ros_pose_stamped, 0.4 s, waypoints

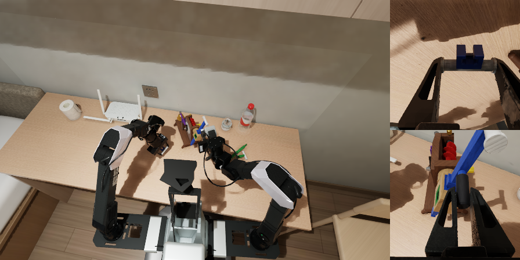R 370 -56 206, 87 35 -34, 38 -93 1, 12. L 364 146 48, 8 -32 -94, 79 -56 25, 49. Camera -130 -29 989, 56 2 -83, 5 -100 2
right_pose: {position: {x: 0.3697, y: -0.0560, z: 0.2059}, orientation: {x: -0.802, y: -0.158, z: -0.565, w: 0.108}}
right_gripper: {position: 0.0125}
left_pose: {position: {x: 0.3638, y: 0.1456, z: 0.0476}, orientation: {x: 0.882, y: 0.441, z: -0.037, w: 0.162}}
left_gripper: {position: 0.0494}

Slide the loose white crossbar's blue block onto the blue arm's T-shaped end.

right_pose: {position: {x: 0.3712, y: -0.0595, z: 0.2032}, orientation: {x: -0.806, y: -0.157, z: -0.562, w: 0.102}}
right_gripper: {position: 0.0000}
left_pose: {position: {x: 0.3731, y: 0.1080, z: 0.0536}, orientation: {x: 0.957, y: 0.117, z: 0.065, w: 0.256}}
left_gripper: {position: 0.0061}
